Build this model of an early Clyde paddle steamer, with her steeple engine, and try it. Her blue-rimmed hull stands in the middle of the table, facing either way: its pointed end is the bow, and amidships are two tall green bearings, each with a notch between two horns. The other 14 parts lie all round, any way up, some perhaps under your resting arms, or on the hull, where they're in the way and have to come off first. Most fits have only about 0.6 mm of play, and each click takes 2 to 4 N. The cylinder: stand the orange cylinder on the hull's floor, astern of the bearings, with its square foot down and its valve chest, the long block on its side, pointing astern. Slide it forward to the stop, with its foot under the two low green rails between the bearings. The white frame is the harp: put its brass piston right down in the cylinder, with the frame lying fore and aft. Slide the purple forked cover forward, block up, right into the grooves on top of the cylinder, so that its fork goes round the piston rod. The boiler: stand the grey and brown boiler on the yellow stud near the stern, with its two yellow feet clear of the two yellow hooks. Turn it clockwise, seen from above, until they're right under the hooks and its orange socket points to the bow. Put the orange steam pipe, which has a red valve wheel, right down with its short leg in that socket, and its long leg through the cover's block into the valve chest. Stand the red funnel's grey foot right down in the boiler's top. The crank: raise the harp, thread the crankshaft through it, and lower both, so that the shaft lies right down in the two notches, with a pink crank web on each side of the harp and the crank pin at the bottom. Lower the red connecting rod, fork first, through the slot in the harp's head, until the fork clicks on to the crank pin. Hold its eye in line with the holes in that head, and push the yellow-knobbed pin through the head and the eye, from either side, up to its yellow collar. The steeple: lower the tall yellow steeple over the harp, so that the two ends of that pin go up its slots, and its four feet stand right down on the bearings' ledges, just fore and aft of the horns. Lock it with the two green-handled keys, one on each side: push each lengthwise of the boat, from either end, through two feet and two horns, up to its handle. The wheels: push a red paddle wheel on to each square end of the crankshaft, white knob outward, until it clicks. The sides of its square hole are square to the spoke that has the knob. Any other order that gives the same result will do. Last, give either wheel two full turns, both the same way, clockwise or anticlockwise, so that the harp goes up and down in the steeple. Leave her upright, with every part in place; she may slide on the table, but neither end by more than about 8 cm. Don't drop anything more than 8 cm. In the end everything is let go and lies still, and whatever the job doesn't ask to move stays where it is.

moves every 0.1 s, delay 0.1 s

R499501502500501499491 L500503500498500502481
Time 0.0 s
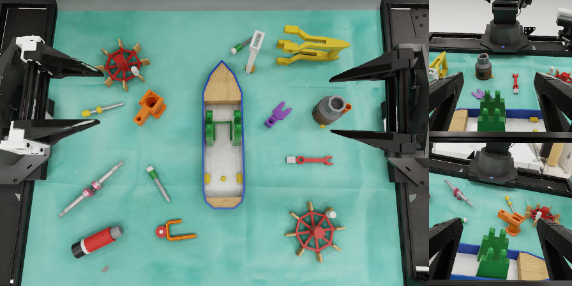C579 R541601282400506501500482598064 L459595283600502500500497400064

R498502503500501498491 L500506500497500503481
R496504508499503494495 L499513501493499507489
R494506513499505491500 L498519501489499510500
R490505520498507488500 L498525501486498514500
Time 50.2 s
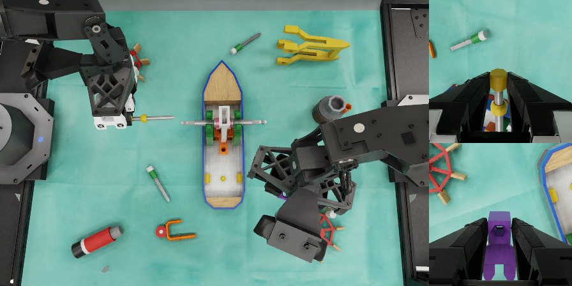C579 R529637250491597476408501538017 L457638286497592460493539592013

R494532494 L503496500
R497538498 L503497500
R499540499 L502498500
R499540499
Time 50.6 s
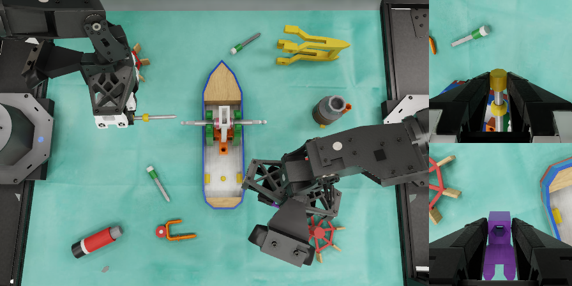C579 R527649247490596476407500537017 L458637286498592460493539592013

R499537500
R499533500
R499526500
R499521499
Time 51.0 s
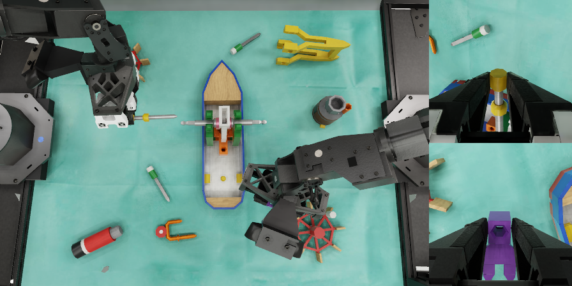C579 R527661247490596475407500536017 L458637286498592460493539592013

R499517500
R500514500
R500511500
R500508501
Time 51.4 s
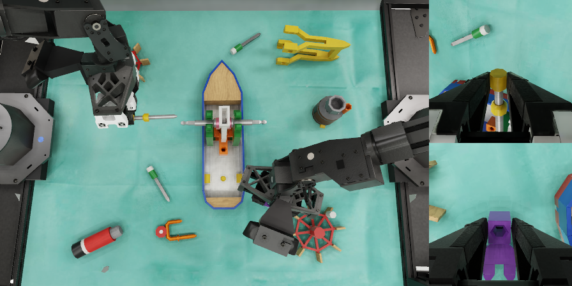C579 R527666247490596475407500537017 L458637286498592460493539592013

R500507500
R500508500
R500509500
R500507500
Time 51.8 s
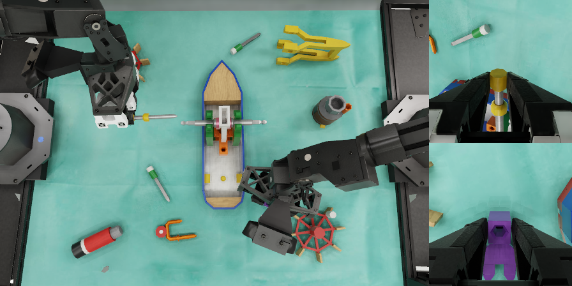C579 R527669247490596475407500537017 L458637286498592460493539592013

R500505500
R500503501
R500502501
hold
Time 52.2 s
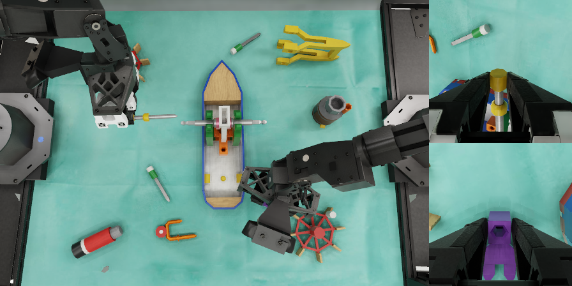C579 R527670247490596475407500537017 L458637286498592460493539592013

hold
hold
R500501500501501500514
R500500500501501500512
R500500500500500500508
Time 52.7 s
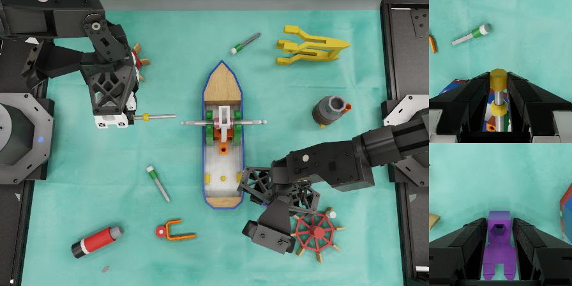C579 R527670247490596476407500537028 L458637286498592460493539592013

hold
R500496501
R501491503
R502481505501500500500
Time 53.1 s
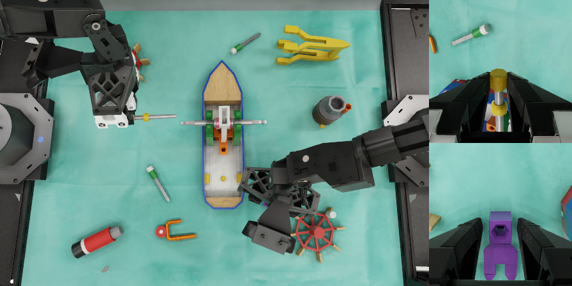C579 R528670247491597475407501536028 L458637286498592460493539592013

R501470507
R499469505506501499516
R497472504509501498516
R494479498514500497509
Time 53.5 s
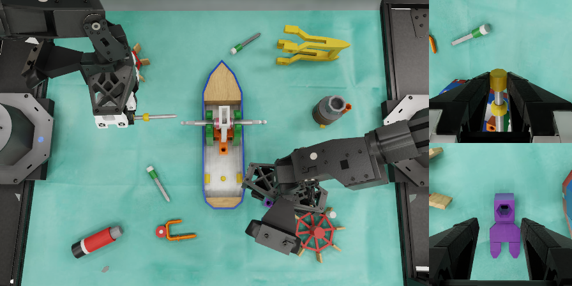C579 R529664249494598480407502537038 L458637286498592460493539592013

R492484492518498496500
R492489490519498495500
R493494492519498494500
R493495495514499496500
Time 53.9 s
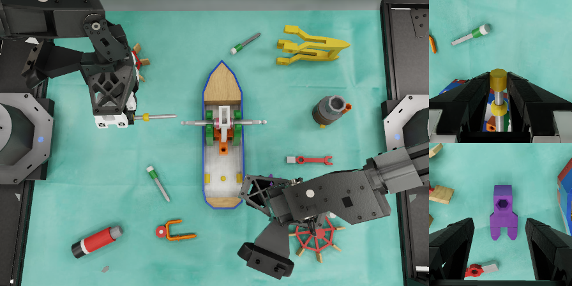C579 R528660247503600504407501537043 L458637286498592460493539592013

R493494496513499496500
R493494495514500496500
R493494495512499497500
R494494494509499498500
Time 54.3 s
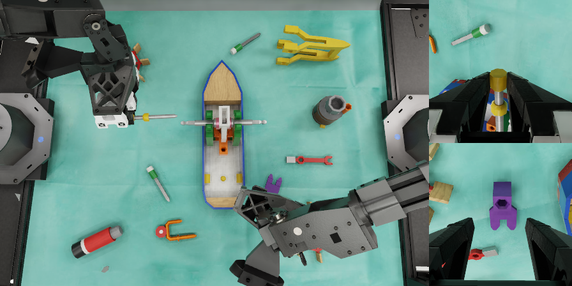C579 R528660246509597520407501537043 L458637286498592460493539592013

R494495497505500500500
R495496498
R495496499
R495495499
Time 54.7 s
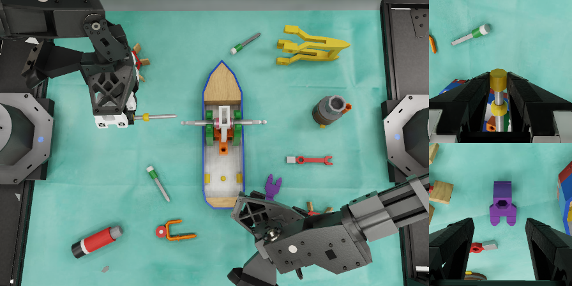C579 R527660246511596525407501536043 L458637286498592460493539592013

R495496499
R495495499
R496496499
R498498499
